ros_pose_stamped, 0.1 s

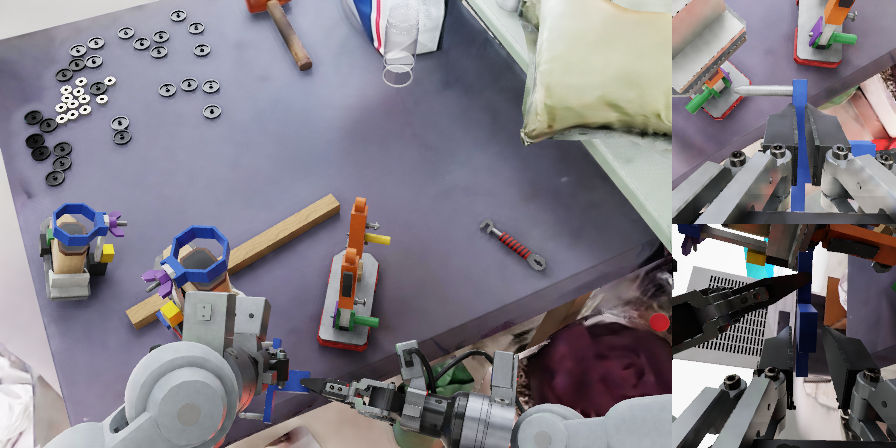R 397 -47 200, 66 75 -12, 9 -24 -97, 22. L 451 -21 204, 37 -39 -85, -52 -84 16, 9. Camera 107 52 1030, 50 -23 -84, -42 -91 0
right_pose: {position: {x: 0.3972, y: -0.0469, z: 0.2003}, orientation: {x: -0.725, y: 0.183, z: -0.304, w: 0.591}}
right_gripper: {position: 0.0216}
left_pose: {position: {x: 0.4511, y: -0.0209, z: 0.2036}, orientation: {x: 0.929, y: -0.244, z: 0.236, w: 0.146}}
left_gripper: {position: 0.0087}

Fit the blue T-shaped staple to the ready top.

right_pose: {position: {x: 0.4010, y: -0.0431, z: 0.1998}, orientation: {x: -0.725, y: 0.183, z: -0.303, w: 0.591}}
right_gripper: {position: 0.0217}
left_pose: {position: {x: 0.4511, y: -0.0209, z: 0.2035}, orientation: {x: 0.929, y: -0.243, z: 0.236, w: 0.146}}
left_gripper: {position: 0.0000}
